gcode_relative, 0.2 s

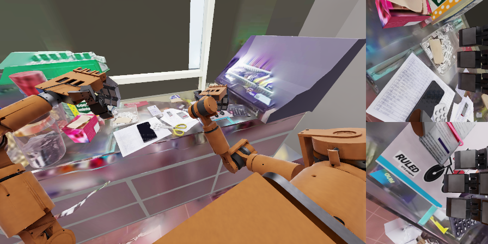R 590 -506 56, -10 4 -99, 38 92 0, 44, tips -130 -50 134, -154 -110 126, -119 -129 129, -97 -155 116. L 607 50 201, 0 0 -100, 100 8 0, 69, tips -133 53 134, -162 133 129, -138 161 128, -111 184 116. Base. Head -28 38. Camera 77 -25 472, 70 -38 -61, -48 -88 0

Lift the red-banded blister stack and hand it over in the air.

T1 G91 G1 X-0.4 Y0.9 Z1.1 A0.1 B-0.1 C-0.1 S42.5
T2 G91 G1 X0.0 Y0.0 Z0.0 A0.0 B0.0 C0.0 S68.2
